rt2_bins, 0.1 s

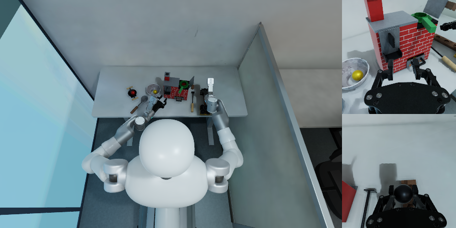R 663 -281 89, 84 1 -54, 1 -100 0, 33. L 546 34 150, 83 -54 -14, -55 -84 0, 33. Camera -129 -11 1228, 46 -1 -89, 0 -100 1

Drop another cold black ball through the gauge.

0 112 138 138 128 123 128 175 128 128 128 128 128 128 133
